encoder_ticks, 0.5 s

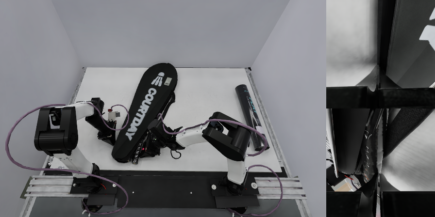R joints 57 109 51 11 -18 73, 138 109 25, 5 71 -70, -5 -70 -71, 0. L joints 2 98 50 -50 25 13, 199 252 22, -10 -42 -90, -13 -89 43, 0. Camera -163 -7 854, 57 1 -82, 1 -100 -1
2702,3287,2623,2173,1840,2879,0,2076,3158,2613,1475,2331,2195,0

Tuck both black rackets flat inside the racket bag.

2730,3340,2709,2141,1873,2896,0,2074,3160,2603,1490,2340,2180,0
